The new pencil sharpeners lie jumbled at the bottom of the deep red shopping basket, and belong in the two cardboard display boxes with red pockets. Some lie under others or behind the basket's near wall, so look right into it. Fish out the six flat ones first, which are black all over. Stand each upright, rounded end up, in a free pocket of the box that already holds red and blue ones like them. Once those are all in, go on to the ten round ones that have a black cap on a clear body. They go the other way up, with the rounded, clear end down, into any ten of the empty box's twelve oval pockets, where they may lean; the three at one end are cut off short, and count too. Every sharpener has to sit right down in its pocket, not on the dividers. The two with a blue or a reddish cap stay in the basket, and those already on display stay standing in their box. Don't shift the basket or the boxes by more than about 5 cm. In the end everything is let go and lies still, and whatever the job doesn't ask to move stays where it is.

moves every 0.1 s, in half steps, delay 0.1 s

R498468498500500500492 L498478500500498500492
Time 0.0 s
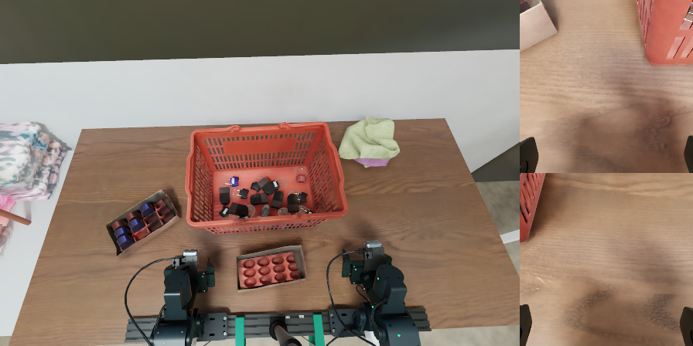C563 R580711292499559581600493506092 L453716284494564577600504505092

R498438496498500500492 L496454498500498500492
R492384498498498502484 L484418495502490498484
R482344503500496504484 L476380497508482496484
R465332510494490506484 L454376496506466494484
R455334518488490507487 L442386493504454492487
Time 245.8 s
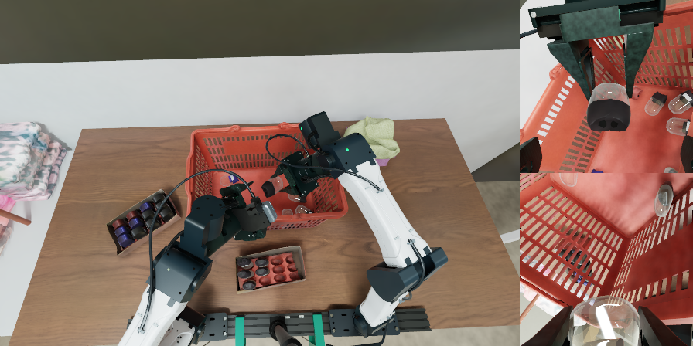C563 R514664326440580505548541422040 L504650310560541569546553428087

R491474472502492510500 L500506500
R491474472502494510500 L500504500
R493474472502494510500
R493474476504494508500
R495480486504496506500
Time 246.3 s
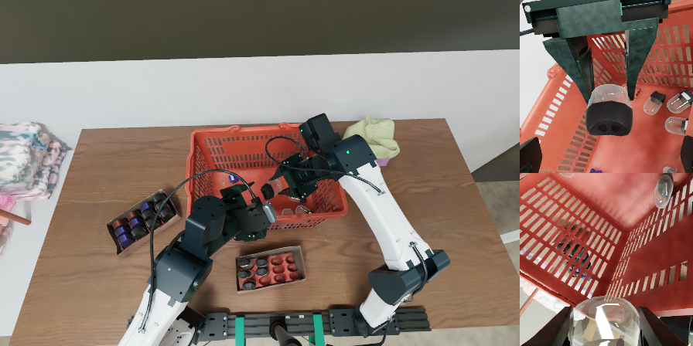C563 R513662323438578504548542423040 L504651309560542568545553428087

R496492494
hold
R500504500
hold
hold
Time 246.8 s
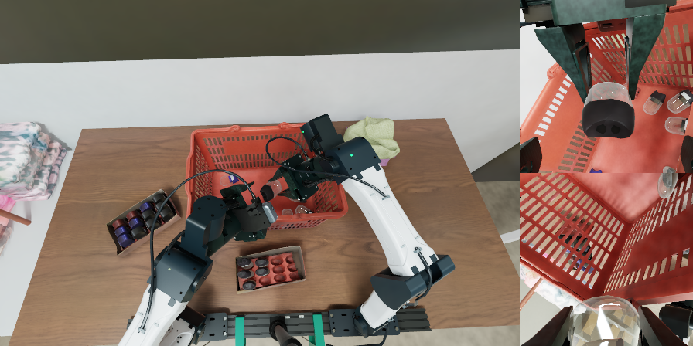C563 R512660322436577504548543424040 L504651309560542568545553428087

hold
L507506512500504502500
L517512525502506502500
L526518535
L532520536
L529520527500504502495
L523516519500502502495
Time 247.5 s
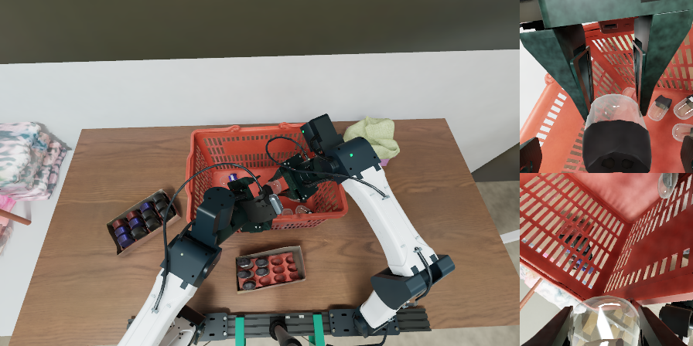C563 R512660322436577504548544424040 L508654316561542568544553428086

L512506511500500502490
L506500504502500500490
L502496502502500500490
L500496500502500500490
L500496500502500500490
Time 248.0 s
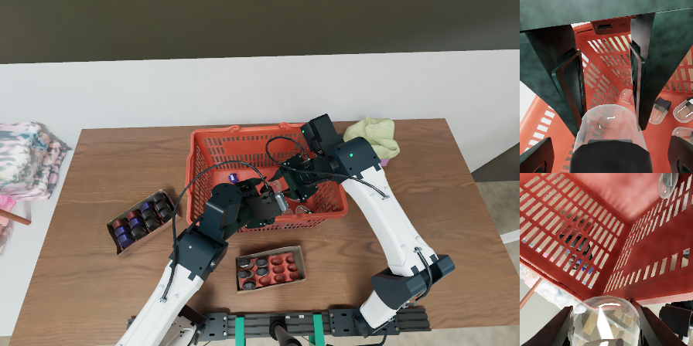C563 R512660322436577504548544424040 L510656317561543567543553427070

L500496500502500500490
L500498500500500500490
L500498500500500500490
L502496500500500500490
L502496500500500500490
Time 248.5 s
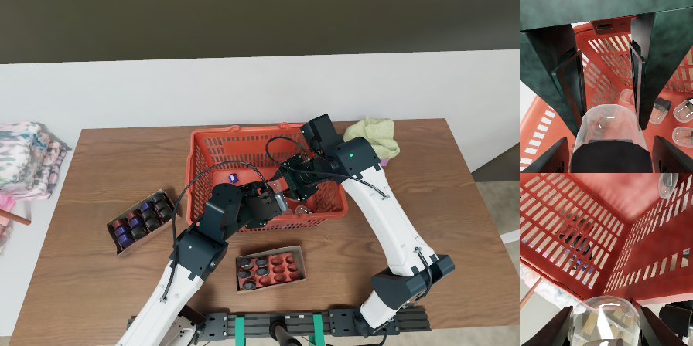C563 R512660322436577504548544424040 L510656317561543567543553427051

L500496500500500500490
L500496500500500500490
L500496500500500500490
L500496500502500500490
L500496500500500500495
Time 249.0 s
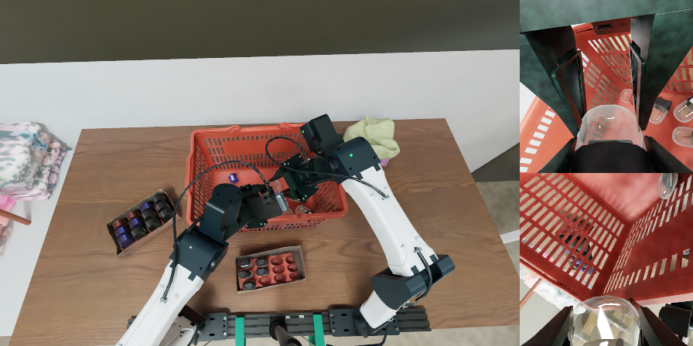C563 R512660322436577504548544424040 L510656317561543567543554427040

L500496500500500500495
L500496500500500500495
L500496500500500498505
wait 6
R500500502500500500520
R500500502500500500520
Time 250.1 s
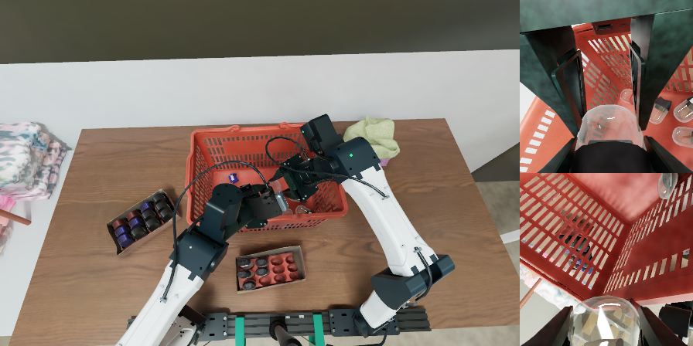C563 R512660322436577504548544424044 L510656317561543567543554427040

R500500502500500500511
hold
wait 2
R522486503506494496500 L487490475492498496500
R542470504510488494500 L476482449482494491500
R551486518529466485500 L478480417461486480500
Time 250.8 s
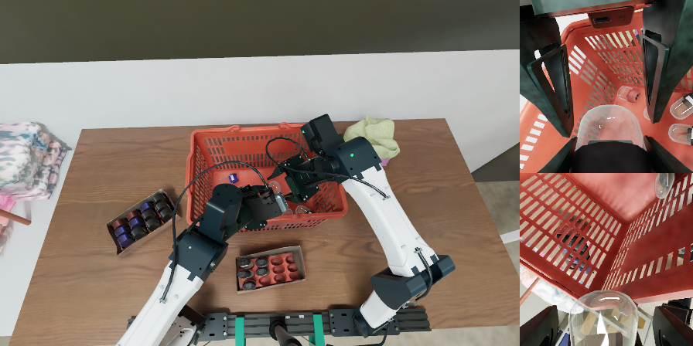C563 R514659321437578503550543425059 L509657315560546566543551425040

R552516536545448478500 L487472401445478467500
R542556542553430470500 L499488400430468463500
R538572542554422466500 L504506406422460462500
R536582540552416464500 L506528414417452468500
R536590544550414462500 L504542422415446474500
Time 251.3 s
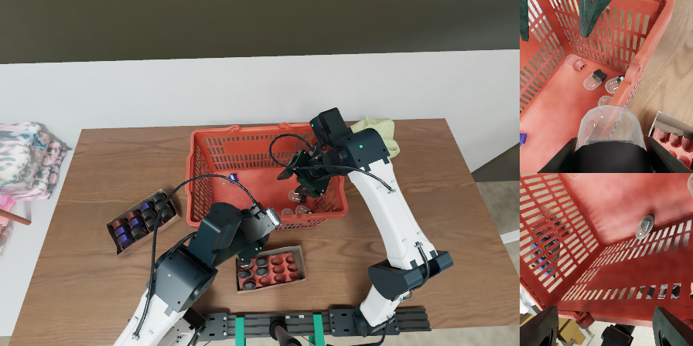C563 R521662325447584505577551461059 L507657295559563551559510420040

R534596542544412460500 L501556430417438480500
R536598540542410460500 L503568436419432486500
R534598540538408460500 L503586442422426494500
R534596538534406460500 L498604446422422504500
R532598536530404459500 L492628448427420513500
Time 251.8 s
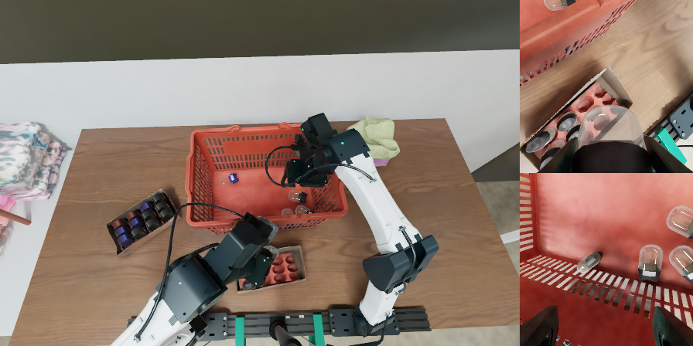C563 R526677332463593506591535523059 L508668280550581532582469451040

R532598534526404459500 L490640449431418519500
R533600532520402459500 L488642455447426522500
R533600532518402461500 L488640463459436522500
R531606531514400461500 L487614477475454515500
R531608527510400460500 L485592487485470511500
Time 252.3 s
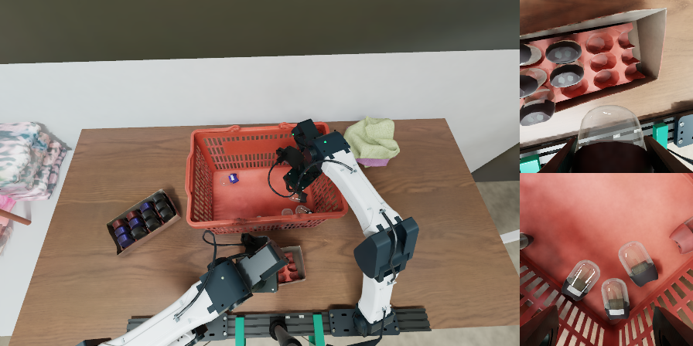C563 R531694339482598506566507575059 L509692271530594516595469501040

R527614523506412464500 L484558491492482510500
R521616517501424468500 L484540491496492510500
R516600505497446478500 L486528493498496508500
R510586496495464484500 L486528493498498508500
R506556492492480490500 L488526493498500508500
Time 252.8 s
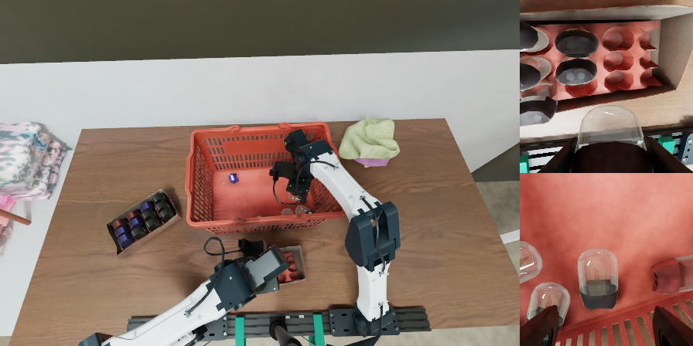C563 R535712345496600507524494597059 L508698270527595515595471512040

R504536490492490494500 L488526493498500508500
R502526490494496496500 L490520496500500506500
R500524490494498498500 L494512498
R500524490494498498500 L496506500
R500522490494498498500 L498502500
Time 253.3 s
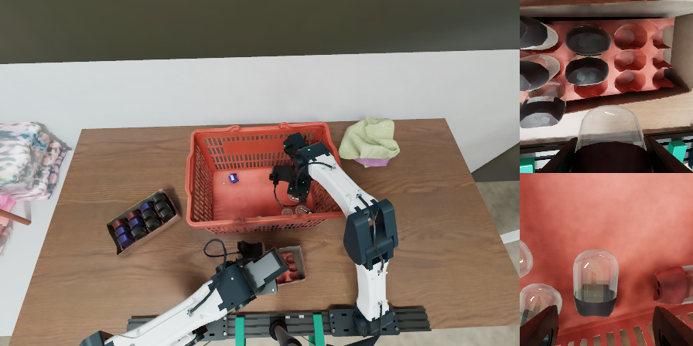C563 R535716345498600507518494598059 L507701269524596515596474513041

R500518492494500498500
R500514494
R500508496
R500504498
hold
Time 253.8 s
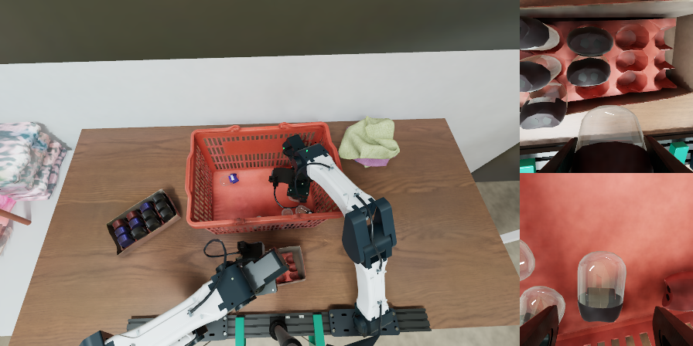C563 R535718344499600504518496598059 L507701269524596515596474513041

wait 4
R494518502498504502500 L502516504498500508500
R488538505496508504500 L502534508495500516500
R490558504492508502500 L502550508491500522500
R492566498488506501500 L504556506489500522500
R494552494490504502500 L504552504489502520500
R494536496492502502500 L502548504489502518500
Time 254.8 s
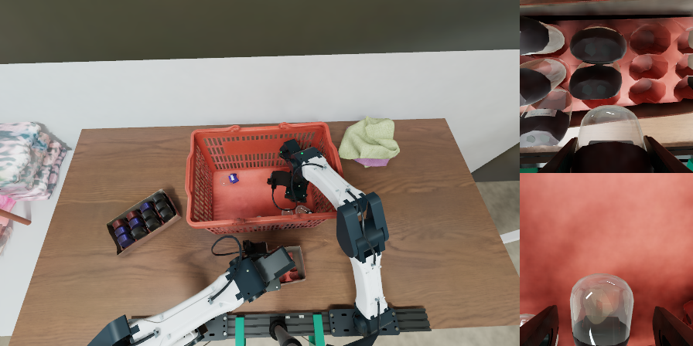C563 R535728344500600500520500598059 L507709270514599510598485514041

R494514498 L502540502491502514500
R492504502 L502532502493500512500
R492496504 L502528502494500510500
R492494504 L502528502494502510500
R492494504 L502528502496502508500
